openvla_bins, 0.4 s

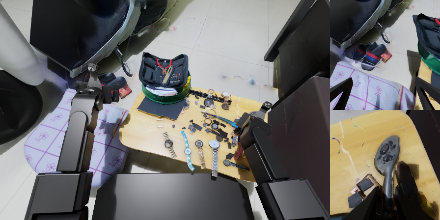R 380 63 667, 36 2 93, 79 53 -31, 27. L -251 -93 593, -10 -45 89, 99 6 14, 99. Base. Camera 626, 0 -51 -86

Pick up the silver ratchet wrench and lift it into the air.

128 129 128 128 129 129 0 128 128 128 128 128 128 253 128 128 128
